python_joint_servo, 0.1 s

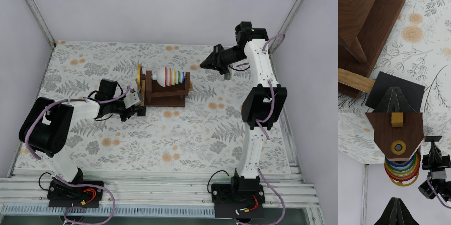R joints 1 126 128 -84 -52 100, 442 -165 226, 8 79 -61, -100 9 -1, 0. L joints -18 99 45 3 38 37, 334 87 57, 28 -74 -62, -94 -35 0, 0. Camera -188 -18 956, 49 -2 -87, 1 -100 3
right.servo_j([0.015, 2.194, 2.237, -1.460, -0.903, 1.748])
right.gripper.move(0.000)
left.servo_j([-0.322, 1.723, 0.791, 0.046, 0.657, 0.650])
left.gripper.move(0.000)

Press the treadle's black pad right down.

left.servo_j([-0.270, 1.607, 0.858, -0.178, 0.683, 0.706])
